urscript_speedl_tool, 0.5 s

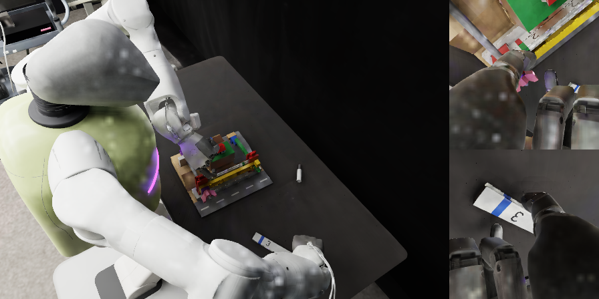R 217 1003 339, 0 100 0, -53 0 -85, 42, tips -45 -67 202, -41 -117 200, -20 -74 103, 1 -77 96, 20 -84 87. L -44 882 593, 44 86 24, 62 -10 -78, 21, tips -44 77 198, -41 106 197, -20 74 102, 0 76 96, 18 82 86. Camera 1023, 0 80 60, 100 0 0

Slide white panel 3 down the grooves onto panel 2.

speedl(in_tool([0.000, 0.001, 0.013, 0.00, 0.00, 0.00]), a=5) # right
rq_move(160) # right
set_thumb([0.002, -0.004, -0.001]) # right
set_index([0.001, 0.002, -0.001]) # right
set_middle([0.000, 0.000, 0.000]) # right
set_ring([0.000, 0.000, 0.000]) # right
set_little([0.000, 0.000, 0.000]) # right
speedl(in_tool([0.000, 0.000, 0.000, 0.00, 0.00, 0.00]), a=5) # left
rq_move(192) # left
set_thumb([0.000, 0.000, 0.000]) # left
set_index([0.000, 0.000, 0.000]) # left
set_middle([0.000, 0.000, 0.000]) # left
set_ring([0.000, 0.000, 0.000]) # left
set_little([0.000, 0.000, 0.000]) # left
